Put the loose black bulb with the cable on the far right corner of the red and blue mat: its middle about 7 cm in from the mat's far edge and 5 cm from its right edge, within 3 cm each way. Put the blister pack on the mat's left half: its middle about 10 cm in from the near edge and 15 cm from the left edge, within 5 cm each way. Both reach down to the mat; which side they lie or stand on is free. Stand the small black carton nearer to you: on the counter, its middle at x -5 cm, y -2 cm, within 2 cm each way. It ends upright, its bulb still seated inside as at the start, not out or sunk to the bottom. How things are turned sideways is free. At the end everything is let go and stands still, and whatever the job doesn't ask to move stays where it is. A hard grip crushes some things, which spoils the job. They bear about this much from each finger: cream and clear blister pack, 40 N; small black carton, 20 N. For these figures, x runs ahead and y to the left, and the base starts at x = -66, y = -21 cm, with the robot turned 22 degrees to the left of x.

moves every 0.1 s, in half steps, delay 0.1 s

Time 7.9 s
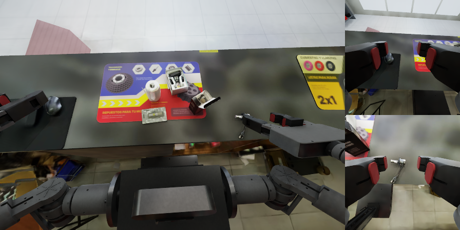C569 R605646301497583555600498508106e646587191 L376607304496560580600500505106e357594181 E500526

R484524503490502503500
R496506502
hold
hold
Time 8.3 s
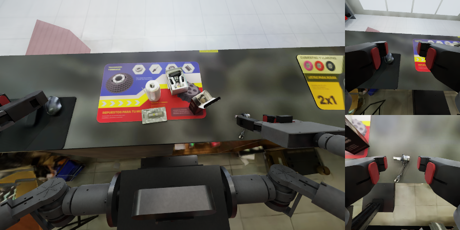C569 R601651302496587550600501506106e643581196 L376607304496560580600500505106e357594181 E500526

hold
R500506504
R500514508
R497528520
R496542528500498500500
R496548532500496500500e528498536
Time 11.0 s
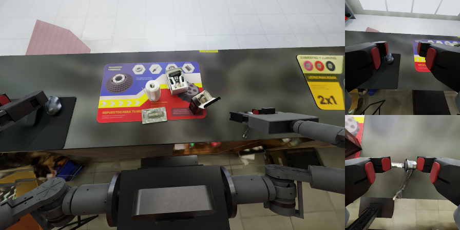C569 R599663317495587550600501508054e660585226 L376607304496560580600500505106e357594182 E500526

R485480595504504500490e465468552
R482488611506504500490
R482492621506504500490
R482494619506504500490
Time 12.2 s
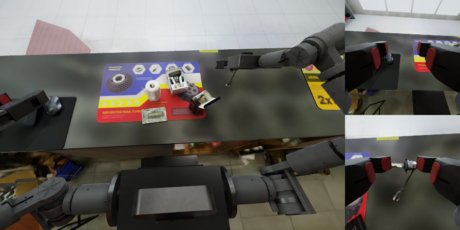C569 R587656387500579561600501499054e627573264 L377607304497560580600500504106e357594182 E500526

R403510545e400502539
R388510530502502500490e392504530
R377514524
R379514520502502498490
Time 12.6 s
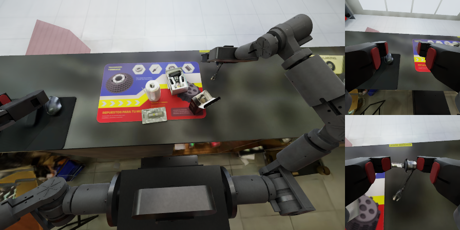C569 R566657397500578562600501498054e607575273 L377607304497560580600500504106e357594182 E500526

R383514520
R401520517
R419526514
R449528511
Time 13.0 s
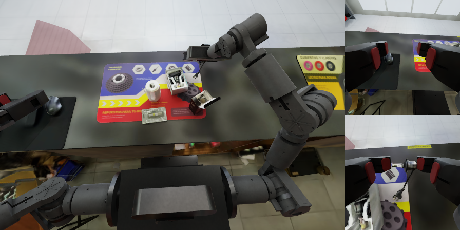C569 R542660402501577563600501498054e587582280 L376607304497560580600500504106e357594182 E500526

R471530508
R488524507
R496518504
R498508502
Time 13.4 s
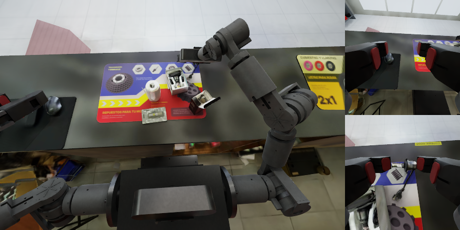C569 R536665403501578563600501498054e581587283 L376607304496560580600500505106e357594182 E500526

hold
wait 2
R500500500500502500540
R500500500500502500540
R500502500500500500540
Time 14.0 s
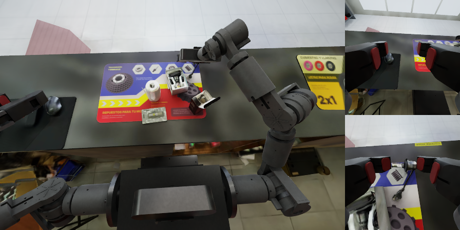C569 R536665404501578563600501498071e581587283 L376607304496560580600500505106e357594182 E500526

R500502500500500500523
R498500500500500500536
R500500500500500500508
hold
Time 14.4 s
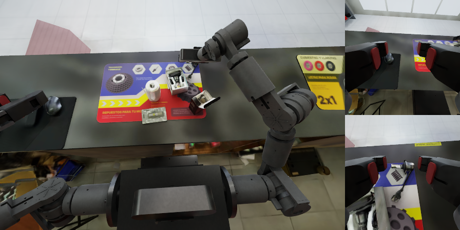C569 R536665404501577563600501498106e581587283 L376607304496560580600500505106e357594182 E500526

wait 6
R500492494
R501482490
R505468476500496500500
R508456464500492500500
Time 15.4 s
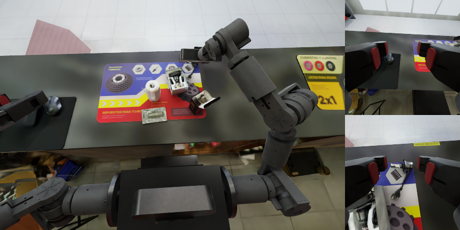C569 R537664402501578563600500498106e583585281 L376607304496560580600500505106e357594181 E500526

R529452450502478502500
R545456441502466502500
R564470430502450502500
R580476429504438502500
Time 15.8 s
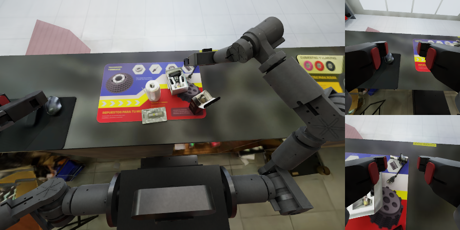C569 R543656390488578562598501519106e605577273 L376607304496560580600500505106e357594181 E500526

R586474429506434504500
R588478429504436506500
R590484427502436504500
R590486425502434504500
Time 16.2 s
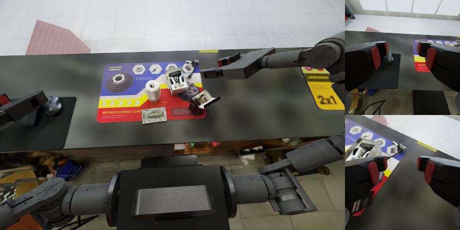C569 R563652375459576551578500562106e648587268 L376607304496560580600500505106e357594182 E500526

R576488422502434504500
R568486422502434506500
R534488418502434506500
R503492410500434506500
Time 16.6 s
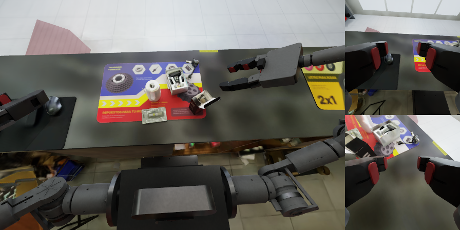C569 R579649358438574526539500592106e659601271 L377607305497560580600500504106e357594182 E500526

R475496411500436506500
R456496412502440508500
R461498432500454506500
R469498448500464504500e441504547
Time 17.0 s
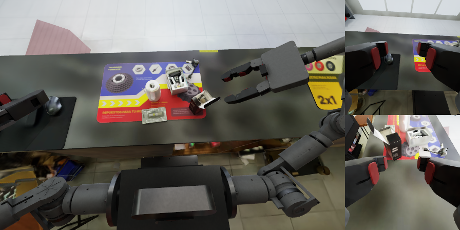C569 R574648340429571496495500600106e649603284 L377607305497560580600500504106e357594182 E500526

R483500471500480502500
R494500494
hold
hold
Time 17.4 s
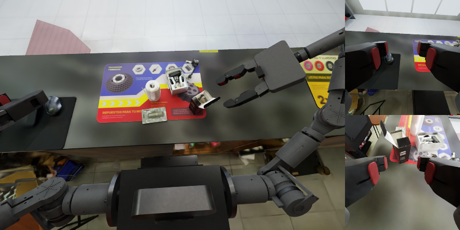C569 R570648335430570487482500598106e642603290 L376607304496560580600500505106e357594182 E500526

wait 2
R490504497
R480510497
R462520496500494500500
R448528495500492500500e492502506
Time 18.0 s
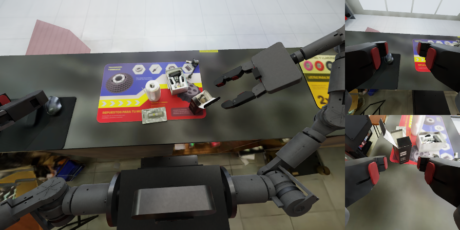C569 R567650335430570486481501598106e643603289 L376607304497560580600500505106e357594182 E500526

R432538490500490500500
R426538490500490500500
R434536491500492500500
R442534491500492500500
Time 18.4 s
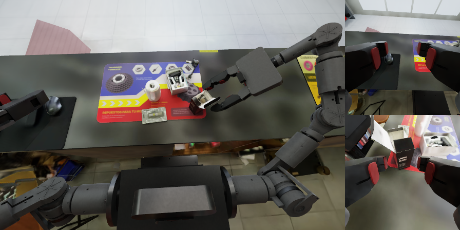C569 R554657333431570481474500597106e642604290 L376607304497560580600500504106e357594182 E500526

R464526494
R478518497
R490508497500500500460
R496502500500500500460
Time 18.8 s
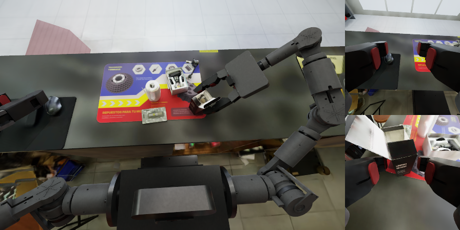C569 R546662331432570479471500596085e640604291 L376607304497560580600500505106e357594182 E500526

R498500502500500500460
R500500500500500500460
R500500500500500500462
R500500500500500500480
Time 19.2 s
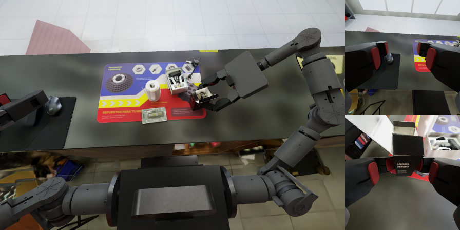C569 R546662331432570479471500596030e640605291 L376607304497560580600500505106e357594182 E500526

R500500500500500500486
R500500500500500500486
R500500500500500500486
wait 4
R498494496
R498488494
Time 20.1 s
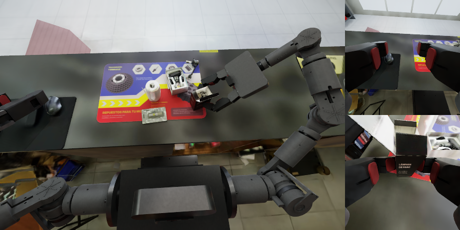C569 R546663331432570479471501596027e641604291 L376607304497560580600500505106e357594182 E500526

R493484478
R486480459500502500490
R479484439500504500490
R476490425502506500490
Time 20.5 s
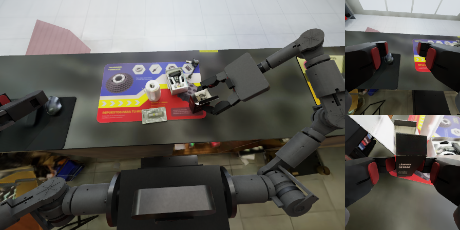C569 R543659324432570479472501596027e645602287 L376607304496560580600500505106e357594182 E500526

R473498418502506500490
R473506408500504500490
R476512423500504500490
R478516433502504500490
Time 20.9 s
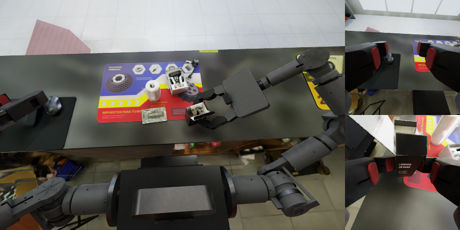C569 R538659306431570481475502597027e656602276 L376607304496560580600500505106e357594182 E500526

R484518455
R489518473
R495516486
R498512494
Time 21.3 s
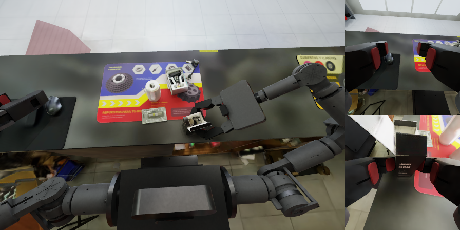C569 R535663297431570483476501597027e661604272 L376607304497560580600500505106e357594182 E500526

R498506498
hold
hold
hold
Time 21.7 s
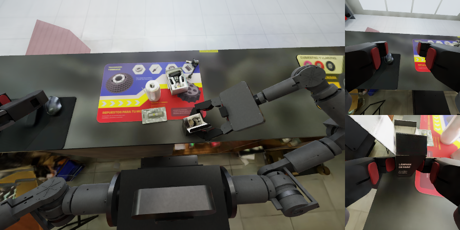C569 R535664297431570483477500597027e662604271 L376607304497560580600500505106e357594182 E500526

R500500502500502500540
R500500502500502500540
R500500500500500500540
R500500500500500500540
R500500500500500500540
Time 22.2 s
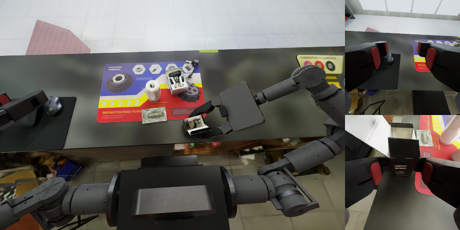C569 R534664297430570484477500597074e662605271 L376607304497560580600500505106e357594182 E500526

R500500500500500500522
R500500500500500500526
hold
hold
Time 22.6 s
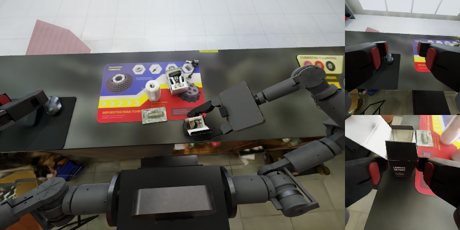C569 R534664296430570483477500597106e662605271 L376607304497560580600500505106e357593182 E500526

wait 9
R508496500 L512506501498500500460
R516492503 L526514501496500500460
R532482508 L552528505490500499460
R543474510 L576540506484498499460
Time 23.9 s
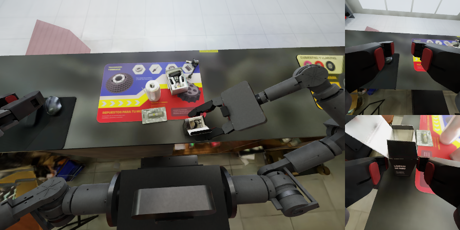C569 R537663297431570483477501597106e663605271 L380609304497562579600499505042e360591182 E500526

R555466513498502500500 L596552507480498499482
R565460516498504500500 L608560508478498499471
R573452518500508500500 L612562510478498499500
R575448518500512500500 L612562510478498499500
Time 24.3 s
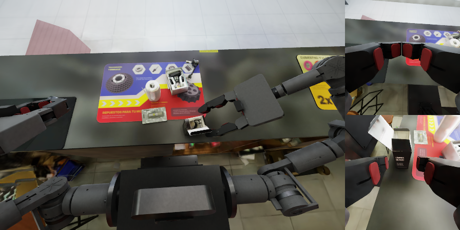C569 R549655300430570484479501598106e665605268 L400620306496573569600500506001e374579185 E500526

R573444520500516500500 L612562510478498499500e566448568
R573444522500518500500 L612562508478498499500e557454581
R559456517500514500500 L612564508476498499500
R543468515500512500500 L610566508476498499500
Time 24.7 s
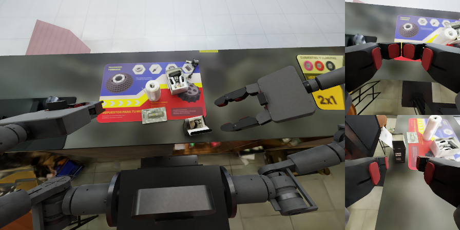C569 R564643305429570492490501600106e668605262 L425632308496582557600499508001e389569199 E500526

R522484507500506500500 L612564508478500499500
R506494502 L614564508478498499500e570484606
L610564508478498499500e568496616
L612566508476500499500
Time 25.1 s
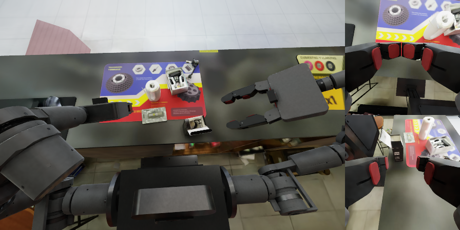C569 R569640306428570495494501600106e668605260 L449645310497590543600499509001e407564217 E500526

L609564512478498499500
L605562512482498499500
L593562515486498501500
L587558523490500499500e570548582
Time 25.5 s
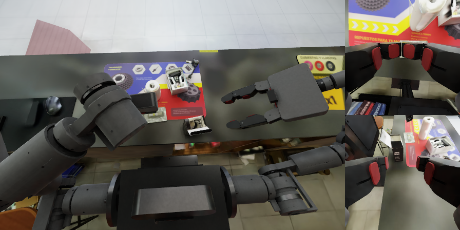C569 R569640306428570495494501600106e668605260 L472657313497595530599499511001e425568237 E500526

L565556522e544540565
L547550517
L529536512
L514526507
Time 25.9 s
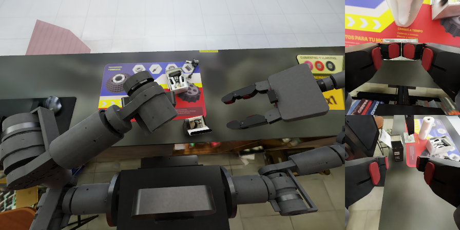C569 R569640306428570496495501600106e668605260 L485668317498596526599500510001e435575249 E500526

L504514502e493508524
L502504500e493506522
L498500504
hold
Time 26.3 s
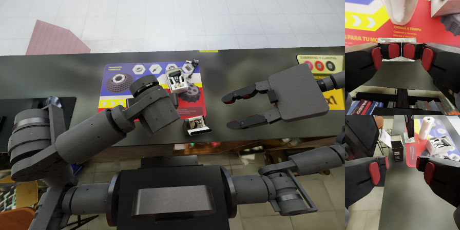C569 R569640306428570496495501600106e668605260 L487671318498597526599499510001e434576252 E500526

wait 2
L500502500
L500504498
L502506496
L500506496e487508525
L500504498e484510533
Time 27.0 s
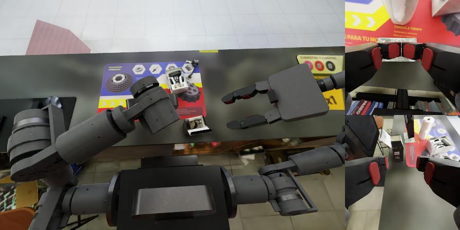C569 R569640306428570496495501600106e668605260 L487671317498596526599499510001e434576252 E500526

L502504500
L498506502
L500506500
L500506500e493510522
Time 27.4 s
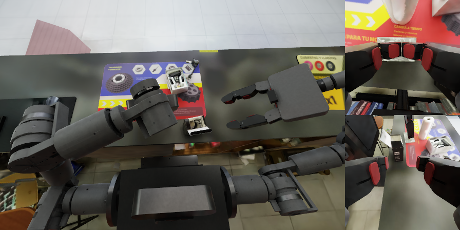C569 R569640306428570496495501600106e668605260 L486672318498596527599500510001e431577256 E500526

L500500500
L500500500
hold
L500500500
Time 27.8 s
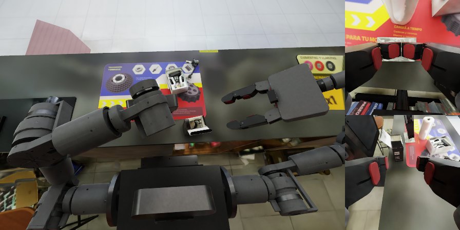C569 R569640306428570496495501600106e668605260 L487672318498596527599499510001e430578258 E500526

L500496500
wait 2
L496502500
L492502502
L478504505
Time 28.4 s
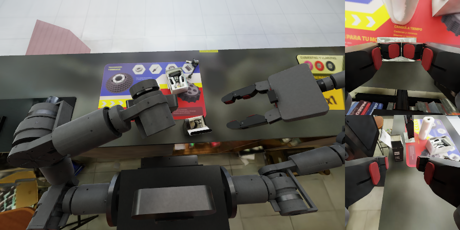C569 R569640306428570496495501600106e668605260 L486672318498596527599499510001e429578258 E500526

L464504508
L449502513
L437502515e441494515
L431502516
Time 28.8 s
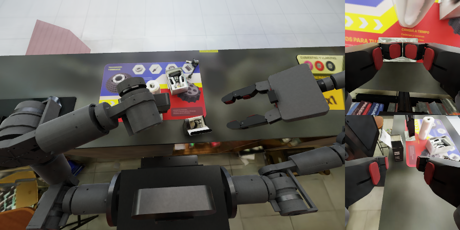C569 R569640306428570496495501600106e668605260 L478672319498596527599499510001e421576259 E500526

L431500518
L431500522
L433498524
L434500529
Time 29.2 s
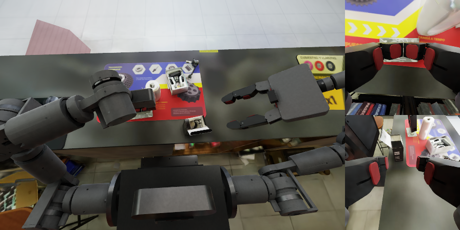C569 R569640306428570496495501600106e668605260 L463672324498596526599499511001e407575261 E500526

L436500533
L440500535e466504504
L442500533e472504503
L457500526
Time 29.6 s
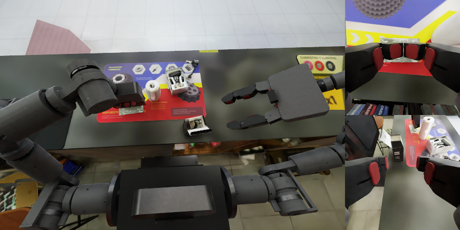C569 R569640306428570496495501600106e668605260 L450672331498596527599499510000e398576262 E500526

L469502520
L483502509
L496500502
hold
